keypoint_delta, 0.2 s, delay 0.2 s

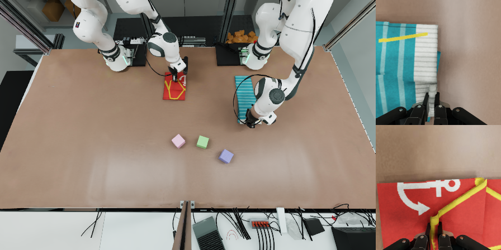R -105 905 671, 0 100 -1, -2 -1 -100, 12. L 374 909 334, -1 100 1, 0 1 -100, 11. Camera 937, -1 94 33, 100 2 0

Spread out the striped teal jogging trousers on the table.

R500487499500499487500499511 L500482499501500511501500489
